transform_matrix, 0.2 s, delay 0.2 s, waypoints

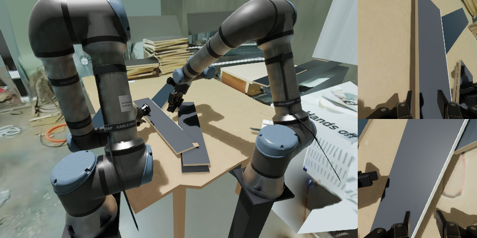R 522 -47 64, -28 52 -81, 59 -57 -57, 40. L 468 96 62, 67 -43 -61, 21 -67 71, 40. Camera -401 111 584, 83 -18 -53, -22 -98 0
right matrix: 0.760 0.585 -0.283 0.522 0.635 -0.574 0.518 -0.047 0.141 -0.573 -0.808 0.064; gripper: 0.040
left matrix: 0.715 0.213 0.666 0.468 0.601 -0.674 -0.430 0.096 0.357 0.708 -0.610 0.062; gripper: 0.040

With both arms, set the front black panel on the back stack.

right matrix: 0.949 0.223 -0.223 0.520 0.315 -0.672 0.670 -0.044 -0.001 -0.706 -0.708 0.058
left matrix: 0.720 0.215 0.659 0.468 0.597 -0.675 -0.432 0.096 0.352 0.705 -0.615 0.062
